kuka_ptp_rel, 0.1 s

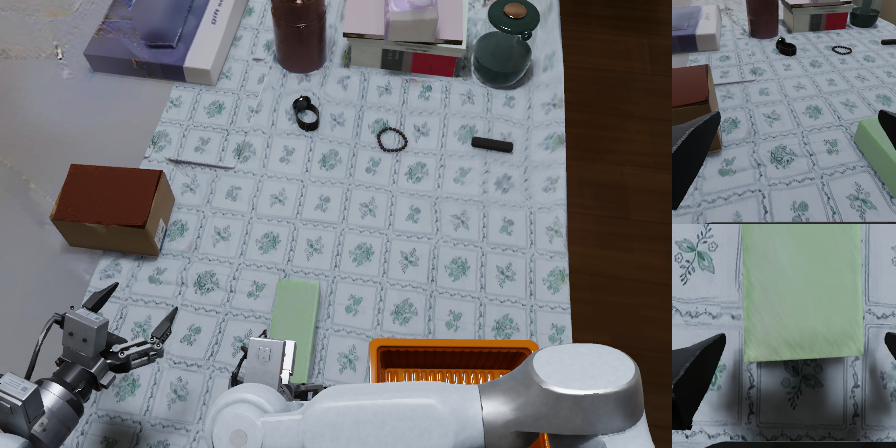R joints -6 89 -72 92 119 9 84, 365 140 43, 43 1 -90, 2 -100 0, 98. L joints 102 -62 -53 -118 -30 7 20, 418 336 196, 93 -26 -28, -26 -97 3, 98. Camera 92 20 1015, 50 7 -86, 14 -99 0

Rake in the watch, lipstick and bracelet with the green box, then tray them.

R: PTP_REL {A1 -0.14, A2 0.07, A3 -0.20, A4 -0.39, A5 -0.06, A6 0.08, A7 -0.32}
